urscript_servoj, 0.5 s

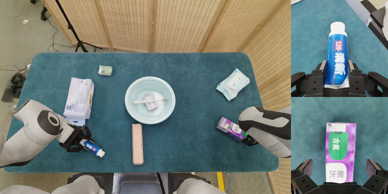R joints -35 -1 -8 -159 0 158 32, 283 -511 73, 0 0 -100, -87 50 0, 85. L joints -15 -4 33 -169 -27 134 116, 208 249 48, -31 -48 -82, -86 51 3, 30. Camera 151 -29 839, 37 1 -93, 3 -100 0
servoj([-0.6054, -0.0197, -0.1389, -2.7765, 0.0059, 2.7570, 0.5555]) # right
rq_move(0) # right
servoj([-0.2654, -0.0741, 0.5811, -2.9478, -0.4657, 2.3435, 2.0317]) # left
rq_move(166) # left

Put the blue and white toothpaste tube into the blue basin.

rq_move(1) # right
servoj([-0.1870, -0.4501, 0.4631, -2.9169, -0.3063, 2.0831, 1.6844]) # left
rq_move(255) # left
